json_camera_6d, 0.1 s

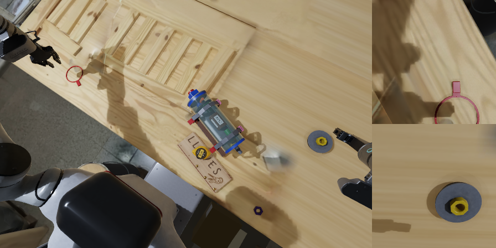R 483 35 570, 32 -26 91, -87 -45 18, 42. L -525 -245 754, 11 21 97, -87 49 -1, 28. Camera 763, -10 -20 -97
{"right": {"position": [0.483, 0.035, 0.570], "rotation": [-0.367, 0.853, 0.372, -0.872, -0.454, 0.182], "gripper": 0.042}, "left": {"position": [-0.525, -0.245, 0.754], "rotation": [0.477, 0.846, -0.237, -0.872, 0.490, -0.006], "gripper": 0.028}}

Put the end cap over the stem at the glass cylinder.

{"right": {"position": [0.483, 0.038, 0.581], "rotation": [-0.353, 0.855, 0.379, -0.875, -0.445, 0.189], "gripper": 0.043}, "left": {"position": [-0.524, -0.245, 0.753], "rotation": [0.476, 0.847, -0.237, -0.872, 0.489, -0.005], "gripper": 0.026}}
